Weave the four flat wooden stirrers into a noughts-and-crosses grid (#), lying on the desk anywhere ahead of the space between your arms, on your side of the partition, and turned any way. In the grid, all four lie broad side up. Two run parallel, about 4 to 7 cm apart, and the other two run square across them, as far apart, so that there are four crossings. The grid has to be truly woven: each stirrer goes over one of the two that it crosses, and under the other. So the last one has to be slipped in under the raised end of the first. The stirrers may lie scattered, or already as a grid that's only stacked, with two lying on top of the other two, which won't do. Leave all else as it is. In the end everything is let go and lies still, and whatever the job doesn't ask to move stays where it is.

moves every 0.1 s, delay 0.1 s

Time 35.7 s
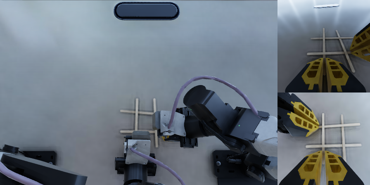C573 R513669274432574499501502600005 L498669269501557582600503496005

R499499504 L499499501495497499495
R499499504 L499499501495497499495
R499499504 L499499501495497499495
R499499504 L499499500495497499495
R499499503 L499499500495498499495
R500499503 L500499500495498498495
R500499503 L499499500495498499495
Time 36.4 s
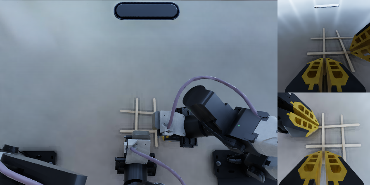C573 R513669274433574499501502600005 L498669269501557582600503496005

R500500503 L499499500495498499495
R500500502 L499499500495498499495
R500499502 L499499500495498499495
R500499502 L498499500495497499495
R500499502 L499499500495497499495
L499499500496498499495
L499499500496498499495
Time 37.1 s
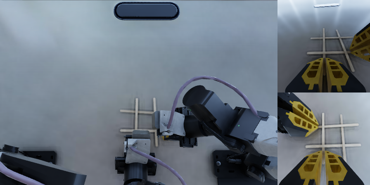C573 R513669274433574500501501600005 L498669270501558582600503497005

L499499500496498499495
R499499501500500501528 L499499500496498499527
R499499501500500501528 L499499500496498499527
R499499499499500501518 L499499499496498499518
R498498497 L499499499496499500500
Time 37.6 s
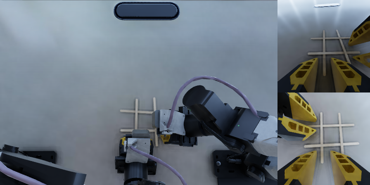C573 R514670276434575503503499600031 L498669270500558581600503497030

R497497496498498502500 L499499499497499499500
R497497496498498503500 L499499499497499500500
R497490496498498503500 L499492499497499500500
R496482496498498503500 L499485498497499499500
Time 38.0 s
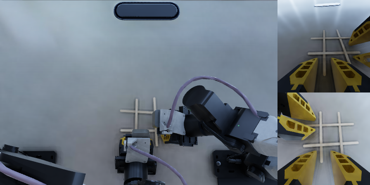C573 R515670275436577502504500600031 L498669270500559581600503498031

R494473496499498504500 L500477498497499499500
R490465500500498506500 L502469499
R498457502500498505500 L499462493492499497500
R508453502500498503500 L496456487486499496500
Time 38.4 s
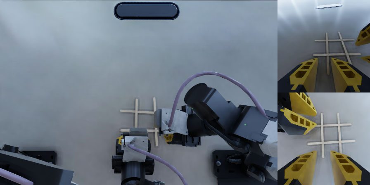C573 R516664274439579501504501600032 L495663270497560580600507498031

R511448504501497503500 L493452482481500495500
R511446504502495504500 L492453479479500495500
R502461502502494506500 L495469483485500497500
R494475500502494508500 L501484487490501498500
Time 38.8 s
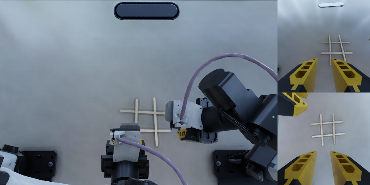C573 R523651277443582503506500600032 L491649266499573568600502499031

R492487496500494507500 L503495492495501500500
R493490495499496506500 L503495494497501500500
R493489496499496506500 L504494496
R493490496499497506500 L504493497
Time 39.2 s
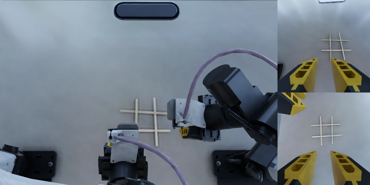C573 R523651277443582503504499600032 L491649265499575566600503499031

R492489496499497506500 L504493497
R492489496499497506500 L504493496
R492489497499497506500 L504493496
R493490497499497506500 L504493497
R493489497499497506500 L504493497
R493490496499497506500 L504493497
R492490496499497506500 L504493497
R492490496499497506500 L504493497
R493490497499497506500 L504493497
R493490497499497506500 L504494497
R492490496499497506500 L503495498
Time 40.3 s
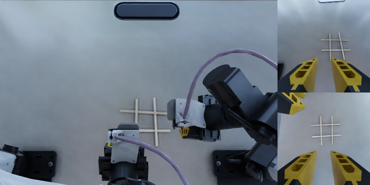C573 R523650277443582503504499600032 L492648264499576565600502499031

R493490496499497506500 L501497499
R493490496499497506500 L501497499
R493490497499497506500 L501497499
R493490496499497506500 L501497499
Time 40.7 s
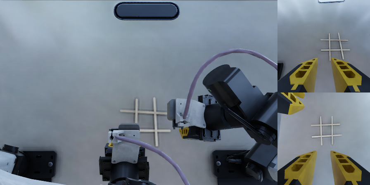C573 R523650277443582503504499600032 L492648264499576565600502499031

R492490496499497506500 L501497499
R493490496499497506500 L501498499
R493490497499497506500 L501498499
R493490497499497506500
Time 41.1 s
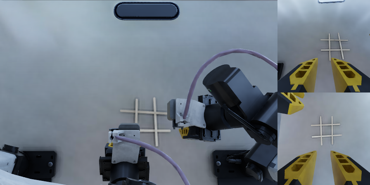C573 R523650277443582503504499600032 L492648264499576565600502499031

R492490496499497506500
R492490496499497506500
R493490496499497506500
R493490497499497506500
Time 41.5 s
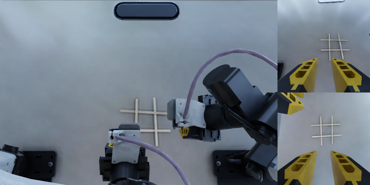C573 R523650277443582503504499600032 L492648264499576565600502499031

R493490497499497506500
R492490496499497506500
R492490496499497506500
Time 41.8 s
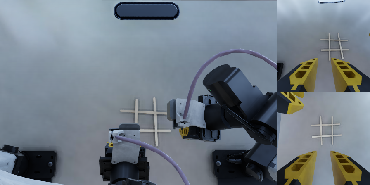C573 R523650277443582503504499600032 L492648264499576565600502499031

R493490496499497506500
R493490497499497506500
R493490497499497506500
R493490496499497506500
done
